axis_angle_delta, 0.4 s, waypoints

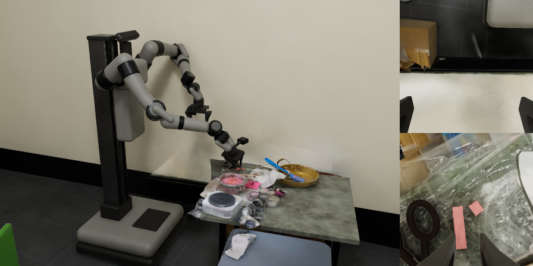R 579 -8 31, 22 45 -87, 90 -44 0, 21. L 303 182 167, -1 0 -100, -100 0 1, 89. Camera 976 -1732 844, -31 89 -34, 94 33 0

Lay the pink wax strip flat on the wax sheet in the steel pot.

right position: -0.7 0.2 -1.8; rotation: 0.67 -0.56 -0.48 0.1; gripper: 2.1
left position: -0.2 -0.2 -0.1
